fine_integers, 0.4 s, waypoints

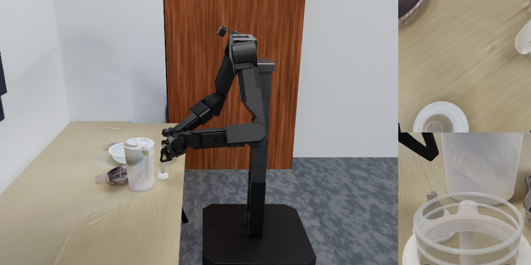R 491 150 62, 27 96 -5, 96 -27 0, 39. L 472 275 95, 56 -40 -73, -59 -81 0, 69. Base. Camera 301 1981 846, 1 -94 -34, -100 -1 0
49145,14987,6210,-14465,-10938,-13788,3864,47174,27540,9499,25972,-8405,10289,6867,0,0,0

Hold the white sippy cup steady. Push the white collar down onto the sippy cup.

49146,14981,6209,-14477,-10952,-13786,2790,46176,29737,7187,26789,-8195,9449,7060,0,0,-4
